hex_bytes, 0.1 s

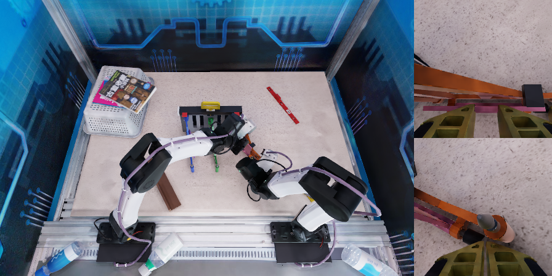R 186 948 416, 11 65 75, 85 33 -41, 0. L 128 881 490, 53 73 43, 62 1 -78, 17. Camera 970, -1 87 49, 100 1 0

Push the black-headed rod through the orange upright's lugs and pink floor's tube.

8017F5804800800800FFF800800800800800800FB3
